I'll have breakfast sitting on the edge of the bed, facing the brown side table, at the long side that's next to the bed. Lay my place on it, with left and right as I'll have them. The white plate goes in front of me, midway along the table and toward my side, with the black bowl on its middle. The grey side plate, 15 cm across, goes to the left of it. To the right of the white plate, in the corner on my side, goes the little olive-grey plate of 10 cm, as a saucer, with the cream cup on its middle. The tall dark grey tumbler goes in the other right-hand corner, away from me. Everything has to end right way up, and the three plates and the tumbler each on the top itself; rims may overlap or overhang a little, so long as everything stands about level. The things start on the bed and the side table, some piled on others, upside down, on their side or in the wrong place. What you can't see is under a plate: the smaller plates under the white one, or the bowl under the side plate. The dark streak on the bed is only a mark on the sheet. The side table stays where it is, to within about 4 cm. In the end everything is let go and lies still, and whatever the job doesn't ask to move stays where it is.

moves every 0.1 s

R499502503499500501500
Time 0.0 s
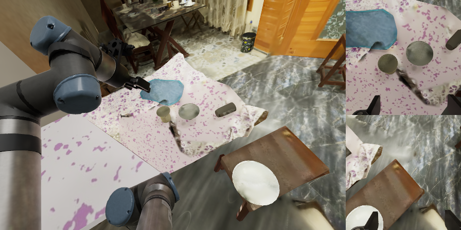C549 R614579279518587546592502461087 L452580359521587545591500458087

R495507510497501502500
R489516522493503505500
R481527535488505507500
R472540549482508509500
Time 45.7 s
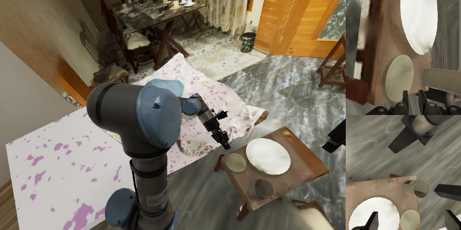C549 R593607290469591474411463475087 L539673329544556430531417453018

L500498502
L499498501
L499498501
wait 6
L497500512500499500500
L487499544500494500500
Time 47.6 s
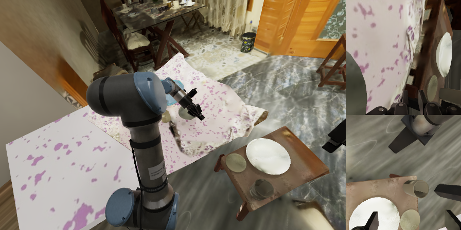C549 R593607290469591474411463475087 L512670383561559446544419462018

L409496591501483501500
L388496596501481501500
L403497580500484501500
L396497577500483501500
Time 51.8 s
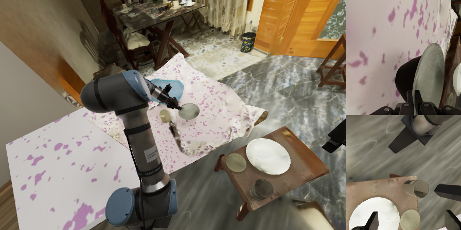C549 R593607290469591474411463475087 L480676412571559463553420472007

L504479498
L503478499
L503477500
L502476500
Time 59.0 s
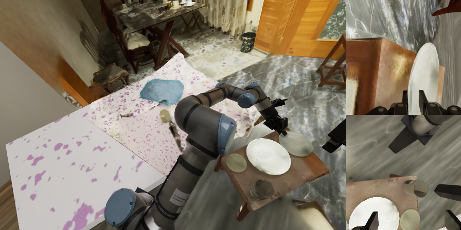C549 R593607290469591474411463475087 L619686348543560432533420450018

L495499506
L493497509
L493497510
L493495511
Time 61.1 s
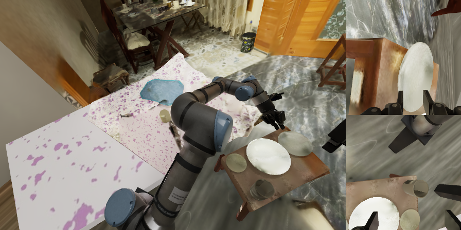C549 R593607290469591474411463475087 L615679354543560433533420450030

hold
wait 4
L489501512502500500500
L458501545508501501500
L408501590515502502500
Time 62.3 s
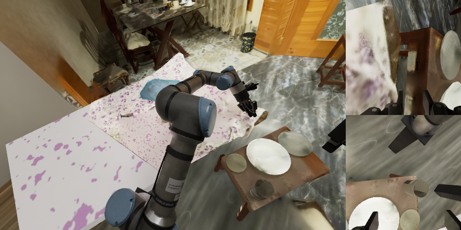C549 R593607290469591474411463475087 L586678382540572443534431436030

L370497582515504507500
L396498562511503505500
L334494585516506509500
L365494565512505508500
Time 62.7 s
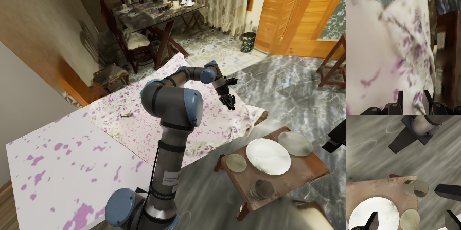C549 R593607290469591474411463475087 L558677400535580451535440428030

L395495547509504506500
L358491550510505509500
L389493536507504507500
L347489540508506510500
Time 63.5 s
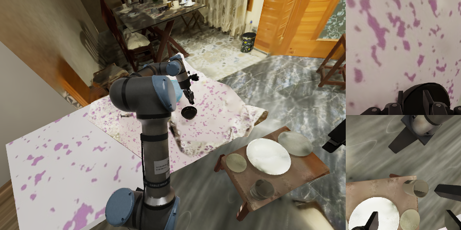C549 R593607290469591474411463475087 L498673420519590460535456417030

L445495505501502504500
L470498502
L485499500
L493500499
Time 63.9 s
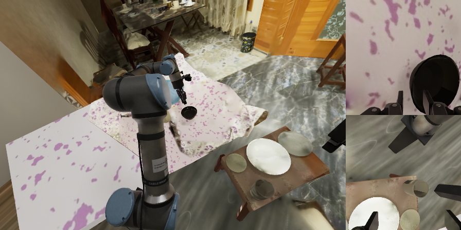C549 R593607290469591474411463475087 L488672421517591461535457416030

L497501499
L498501499
L499501499
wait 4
L500503498
L501505497
L502510495
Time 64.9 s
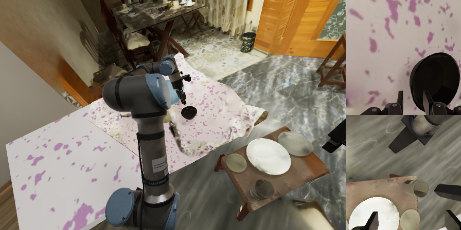C549 R593607290469591474411463475087 L487672421517590460535457417030

L503514494
L504517493
L504519492
L504515494
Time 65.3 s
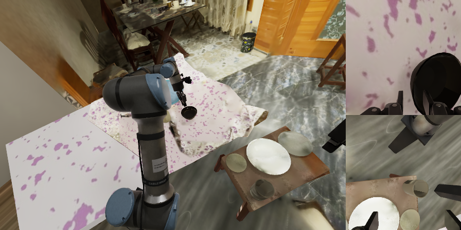C549 R593607290469591474411463475087 L487676419516590460535457417030

L504515494
L504514494
L504513495
L504513494
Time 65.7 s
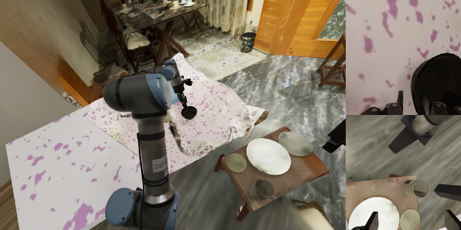C549 R593607290469591474411463475087 L488679418516590461535457417030

L504513495
L504513495
L504511496
L503510496
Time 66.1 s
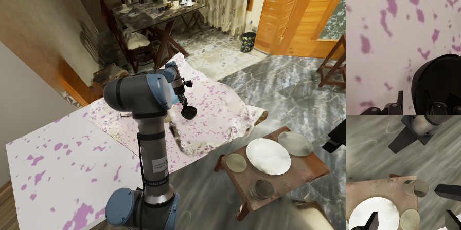C549 R593607290469591474411463475087 L488682417516590461535457417030

L503509496
L503507497
L502505498
L502503499500500500470
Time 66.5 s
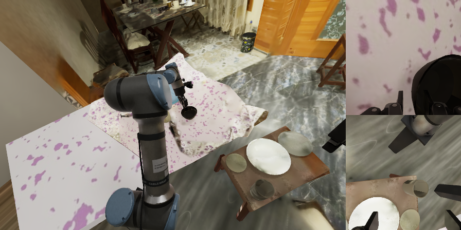C549 R593607290469591474411463475087 L488683416516590461535457417030

L502502499500500500470
L502502500500500500470
hold
L501501500500500500482
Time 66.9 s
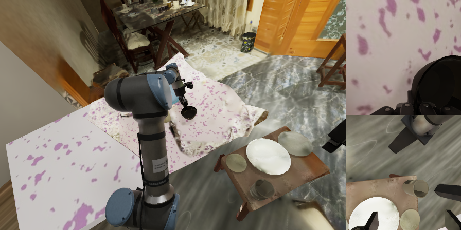C549 R593607290469591474411463475087 L489684416516590461535457417006

L501500500500500500494
L501497500500500500494
L501495500500500500494
L501489500
L500484500
L500481501
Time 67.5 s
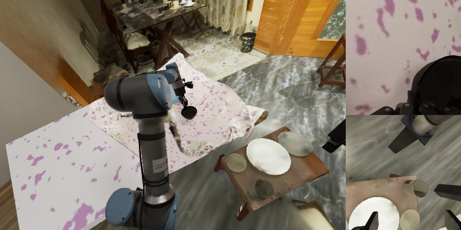C549 R593607290469591474411463475087 L489682416516590460535457417006

L500481502
L500486502
L500490502
L500493501
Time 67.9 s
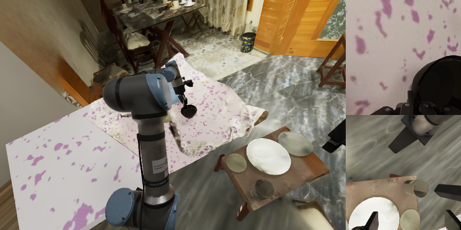C549 R593607290469591474411463475087 L489679416516590460535457417006

L500495501
L500496501
L500497501
L500498501
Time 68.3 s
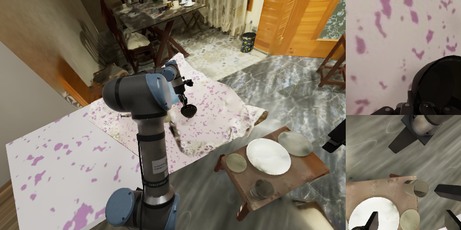C549 R593607290469591474411463475087 L489679416516590460535457417005

L500498501
hold
hold
hold
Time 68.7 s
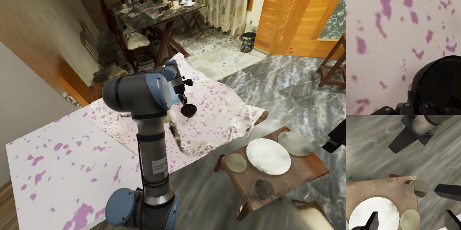C549 R593607290469591474411463475087 L489678416516590461535457417005

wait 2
L510500497500501500494
L536499487501503500494
L575497471501506501494
L618494448501510501494
L604495452501509501494
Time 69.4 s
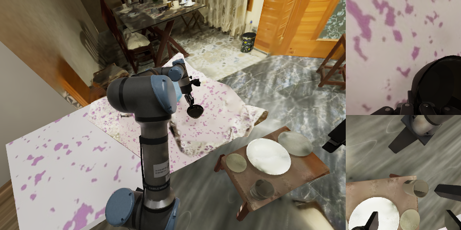C549 R593607290469591474411463475087 L504677410514591461532458415005

L630493429501512501494
L598494444501509500494
L623492418501511500494
L594493434500509500494
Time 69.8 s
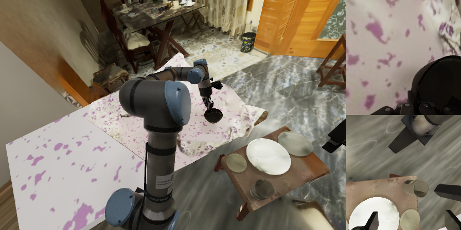C549 R593607290469591474411463475087 L531676395510591460524459412005

L618491404500511500494
L590493423500509500494
L607491395500511500494
L580493417500509500494
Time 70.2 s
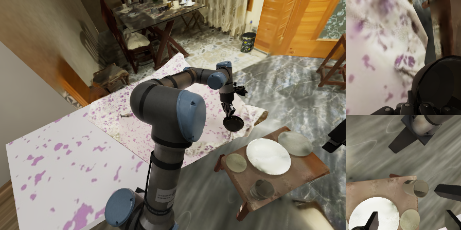C549 R593607290469591474411463475087 L555674374507591459517459410006

L591492393500511500494
L567494417500508500494
L572493401500509500494
L566493400500509500494
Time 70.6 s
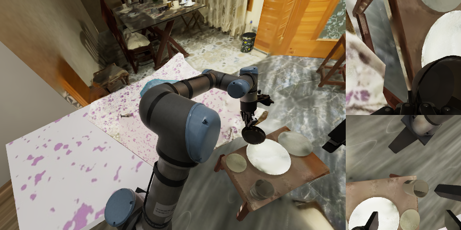C549 R593607290469591474411463475087 L574672351504591459510459409006

L556494411500508500494
L539495434500506500494
L524497459500504500494
L513498478
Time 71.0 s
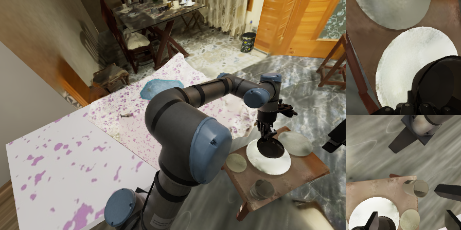C549 R593607290469591474411463475087 L584671334501591459505459409006

L506499489
L503500495
L502500497
hold
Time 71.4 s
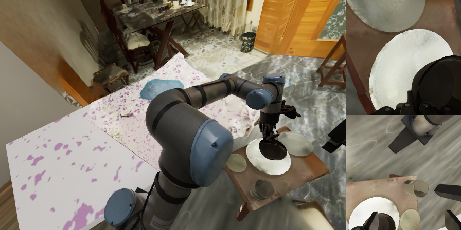C549 R593607290469591474411463475087 L585671332501591459504459409006

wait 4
L500503500
L499505500
L499511500
L499516501
L499521500
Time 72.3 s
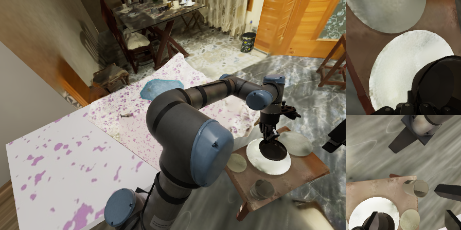C549 R593607290469591474411463475087 L586672332501591459504459409006

L499524500
L499524500
L499523500
L499519500
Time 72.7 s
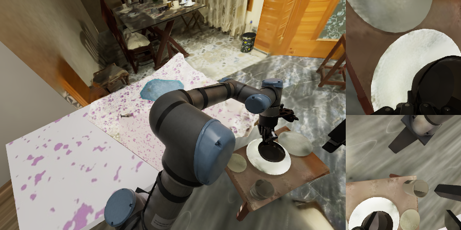C549 R593607290469591474411463475087 L586677332501591459504459409006

L499515500
L499511500
L499508500
L499505500499500500516
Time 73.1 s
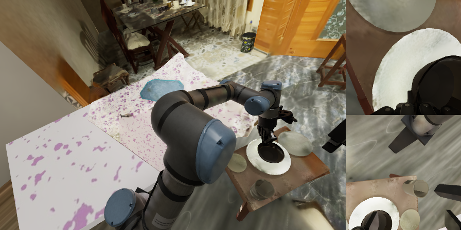C549 R593607290469591474411463475087 L586679332501591459504459409006

L498504500499500500516
L498503500499500500516
L498502501499500500516
L499501501500500500508
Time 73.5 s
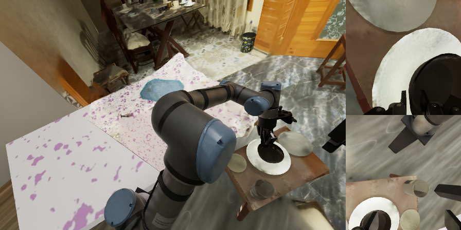C549 R593607290469591474411463475087 L586680332501591458504458409021

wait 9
L499498501
L499496502
L499491504
L500486506
L500481508
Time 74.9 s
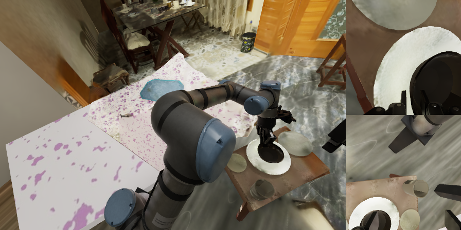C549 R593607290469591474411463475087 L585679333501591458504458409021

L501478509
L501476508500500500540
L501476506500500500540
L501478504500500500540
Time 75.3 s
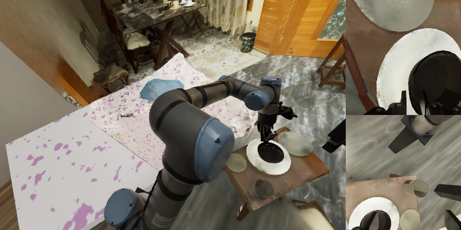C549 R593607290469591474411463475087 L585674335501591458504458409028

L501481503500500499540
L501486502500500499540
L501491501500500499539
L501494501500500499526
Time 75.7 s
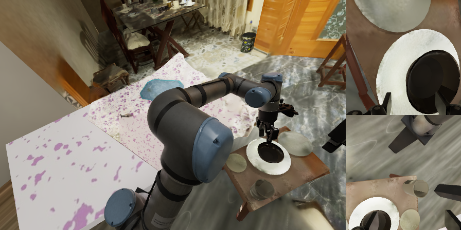C549 R593607290469591474411463475087 L585671335501591458504458409066

L501496500500500500526
L501496501500500500517
L501497500
L501497500
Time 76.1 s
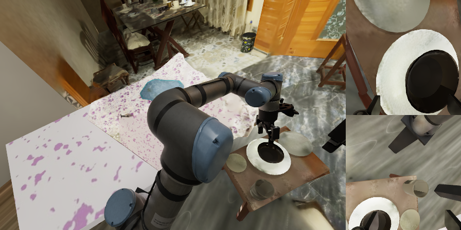C549 R593607290469591474411463475087 L585671335501591458504458409087

L501498500
L501498500
L501498500
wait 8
L489503515501498502500
L457508553504493508500
L407513604508485517500
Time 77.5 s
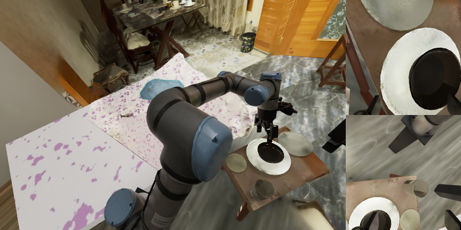C549 R593607290469591474411463475087 L582671339500591459507459409087

L411512597507486516500
L427510576505488513500
L386510601507483519500
L408508578505487515500
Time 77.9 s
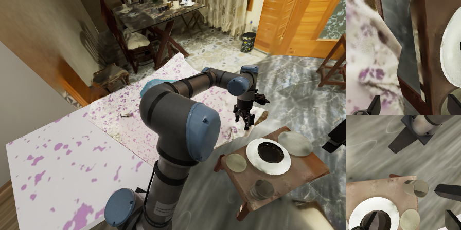C549 R593607290469591474411463475087 L561673363492593465523467408087

L345508613507480524500
L372505588505484520500
L399504566504488515500
L353501578504483522500
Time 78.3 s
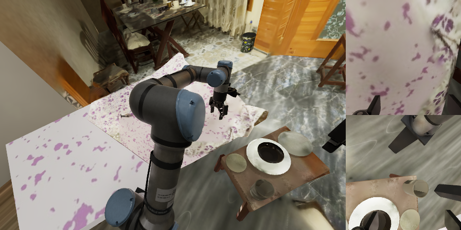C549 R593607290469591474411463475087 L532675385482593468540477411087

L382500558503487517500
L404500545502489514500
L359496554501485520500
L388496540501488516500
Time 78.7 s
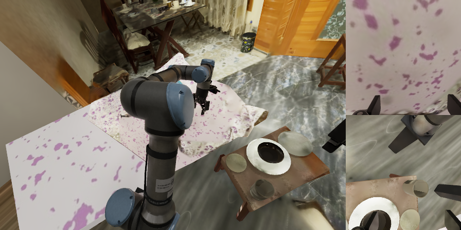C549 R593607290469591474411463475087 L504674399472590467552486416087

L343492547500484522500
L376493533500487517500
L362490530499486519500
L398493519499490513500
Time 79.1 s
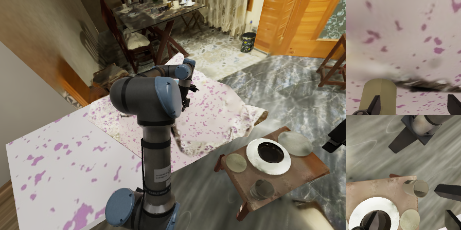C549 R593607290469591474411463475087 L472672409462585464563495422087

L412493513499492512500
L441496507499495508500
L463497504500497505500
L479499501500498503500
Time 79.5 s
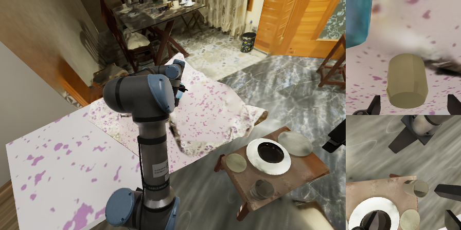C549 R593607290469591474411463475087 L455671412458582462567500426087

L489500500
L494500500
L497501500
L498501500
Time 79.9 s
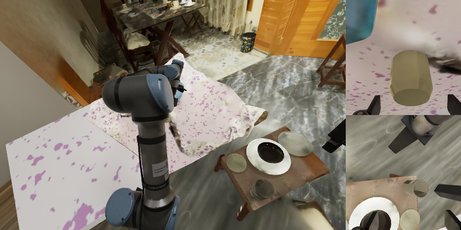C549 R593607290469591474411463475087 L453671412457582462567500426087

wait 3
L498503499
L498504498
L496508496
L495512494
L493514493
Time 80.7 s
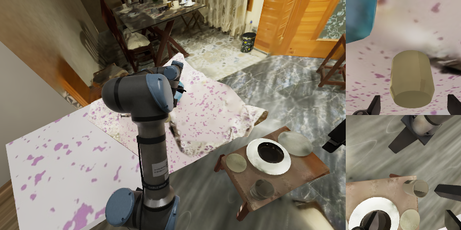C549 R593607290469591474411463475087 L452673411457582461568500426087

L492516492
L492516492
L492516492
L492516492
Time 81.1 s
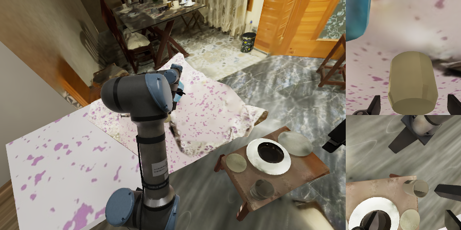C549 R593607290469591474411463475087 L450677410457582461568500426087

L492516492
L492516492
L492516492
L493514493
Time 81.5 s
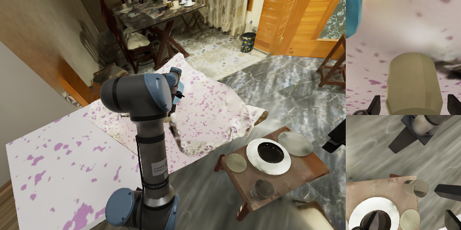C549 R593607290469591474411463475087 L449680408457582461568500426087

L494512494
L496508496
L497504497
L499502498500500499460
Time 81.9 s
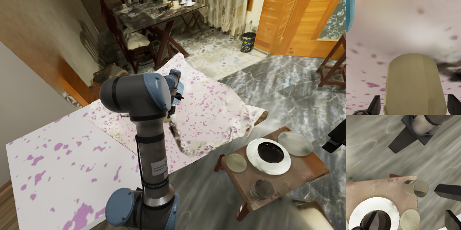C549 R593607290469591474411463475087 L447683407457582461568500426087

L499500499500500499460
L500499500500500500460
hold
L501499500500500500460
